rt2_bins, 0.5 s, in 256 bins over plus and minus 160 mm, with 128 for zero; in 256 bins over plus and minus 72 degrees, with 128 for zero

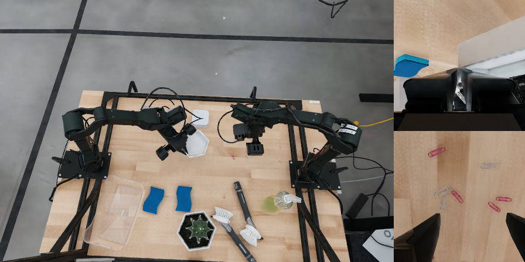R 123 -209 107, -1 0 -100, 100 7 -1, 60. L 56 64 87, -40 -55 -73, 69 -71 15, 4. Camera -253 18 1052, 39 0 -92, 5 -100 2

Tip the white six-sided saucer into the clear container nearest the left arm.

0 128 128 128 128 128 128 65 106 103 81 126 130 135 255
